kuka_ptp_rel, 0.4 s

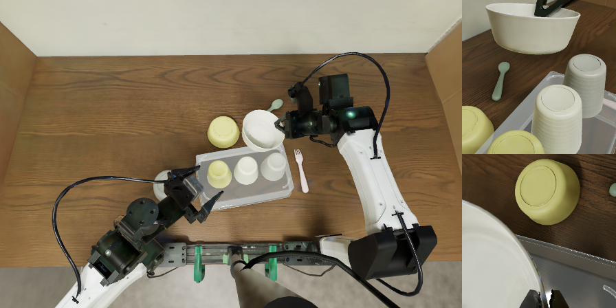R joints 7 86 79 -55 -32 -2, 342 -123 243, 31 57 -76, 34 -81 -47, 6. L joints -42 24 31 -22 8 2, 175 69 276, 64 -72 -27, -75 -67 -1, 83. Camera 33 15 910, 32 0 -95, -1 -100 0

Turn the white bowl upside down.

R: PTP_REL {A1 6.22, A2 -2.75, A3 -1.63, A4 1.41, A5 1.53, A6 3.19}
R: GRIP(0.0)
L: PTP_REL {A1 -0.65, A2 -0.02, A3 0.00, A4 -0.01, A5 -0.69, A6 19.59}
L: GRIP(84.0)
